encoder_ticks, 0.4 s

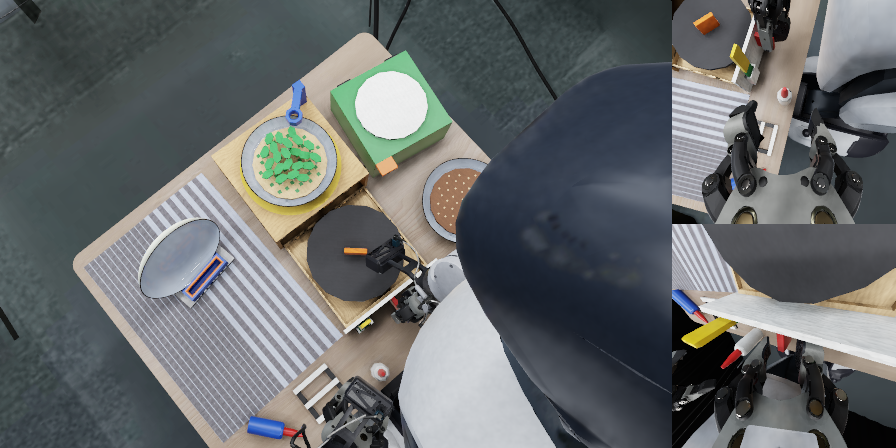R joints -109 -78 54 -115 -66 35 65, 134 7 63, 5 41 -91, -5 -91 -41, 35. L joints 148 -48 -88 -127 104 -35 2, 66 155 132, 18 -69 -70, -97 -26 0, 64. Camera 176 135 1134, 15 -13 -98, -65 -76 0
803,1160,2668,736,1297,2448,2790,35,3730,1506,1043,609,3230,1650,2073,64

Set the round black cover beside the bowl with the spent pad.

795,1182,2671,688,1292,2455,2820,36,3730,1506,1043,609,3230,1650,2073,66
